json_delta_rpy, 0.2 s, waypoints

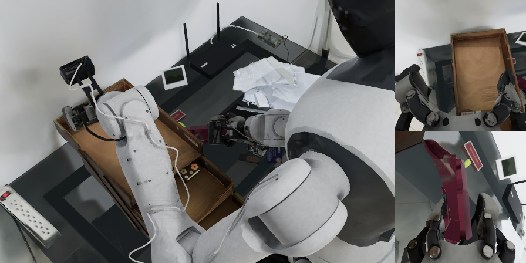R 439 -93 62, 82 16 -55, 53 -59 61, 54. L 558 243 358, 79 -12 -60, -16 -99 -1, 120. Camera -110 595 1137, 42 -47 -78, -74 -67 0

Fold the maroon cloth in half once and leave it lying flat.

{"right": {"position": {"x": -0.2, "y": -0.4, "z": 1.0}, "rotation": {"roll": -0.2, "pitch": 0.0, "yaw": 0.0}, "grip": 0.40}}
